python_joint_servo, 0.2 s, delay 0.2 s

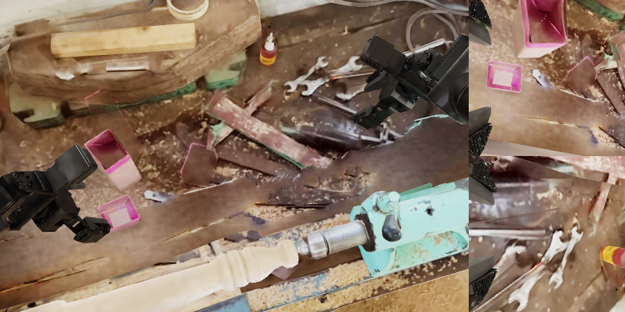R joints 88 -132 -37 -54 -78 3 37, 543 -433 68, 29 31 -90, 76 -65 2, 65. L joints 74 132 55 -105 70 36 -20, 457 157 146, 12 -37 -92, -95 -30 0, 77. Camera 144 -26 1121, 32 -9 -94, -28 -96 0
right.servo_j([1.534, -2.304, -0.647, -0.943, -1.368, 0.046, 0.652])
right.gripper.move(0.065)
left.servo_j([1.292, 2.300, 0.958, -1.824, 1.216, 0.634, -0.352])
left.gripper.move(0.077)

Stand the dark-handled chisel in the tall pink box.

right.servo_j([1.728, -2.417, -0.692, -0.718, -1.415, -0.031, 0.677])
right.gripper.move(0.024)
